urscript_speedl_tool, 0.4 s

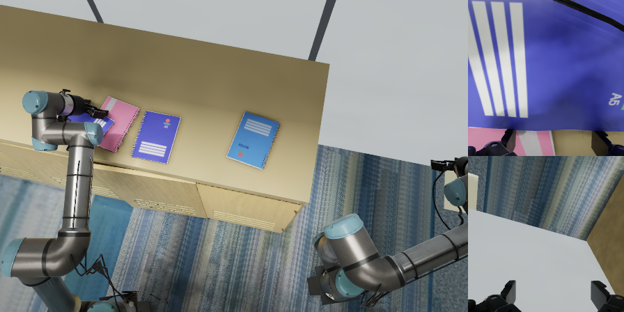R 783 1348 475, -7 88 48, -99 -2 -10, 88. L -529 1336 693, 33 86 38, -84 8 54, 88. Camera 1753, 0 94 35, 100 0 0

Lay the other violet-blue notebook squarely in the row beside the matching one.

speedl(in_tool([0.000, 0.000, 0.000, 0.00, 0.00, 0.00]), a=5) # right
rq_move(0) # right
speedl(in_tool([0.049, -0.002, -0.028, 0.03, 0.00, 0.05]), a=5) # left
rq_move(0) # left
